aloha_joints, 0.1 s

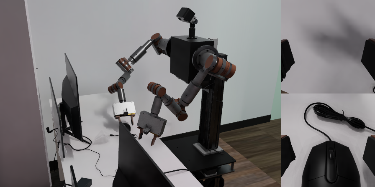R joints -35 92 31 -45 76 49 -49, 479 126 55, 5 69 -72, 100 -5 2, 72. L joints -114 -106 75 -119 24 120 -25, 464 455 107, 29 2 -96, 61 -77 17, 72. Camera 941 1679 859, -32 -88 -34, -94 34 0
[-1.995, -1.852, 1.300, -2.083, 0.412, 2.089, -0.441, 1.00, -0.612, 1.603, 0.536, -0.793, 1.334, 0.858, -0.859, 1.00]

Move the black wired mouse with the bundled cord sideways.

[-1.995, -1.852, 1.300, -2.083, 0.412, 2.089, -0.441, 1.00, -0.617, 1.614, 0.541, -0.771, 1.336, 0.851, -0.876, 0.99]
